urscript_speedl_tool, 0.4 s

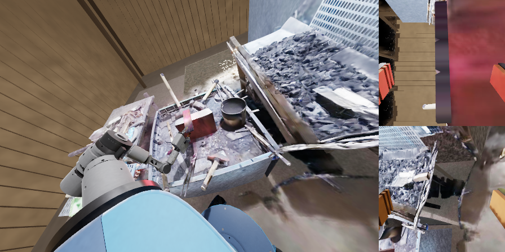R 511 144 -238, 52 62 58, 27 53 -80, 68. L -227 576 479, 47 1 88, 0 100 -1, 68. Base. Head 47 58. Camera 833, -27 71 65, 94 35 0

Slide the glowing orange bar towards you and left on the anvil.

speedl(in_tool([0.000, 0.000, 0.000, 0.00, 0.00, 0.00]), a=5) # right
rq_move(0) # right
speedl(in_tool([0.000, -0.003, -0.048, 0.00, 0.00, -0.01]), a=5) # left
rq_move(1) # left
set_base([0.000, 0.000, 0.000])
set_head([0.00, 0.00])
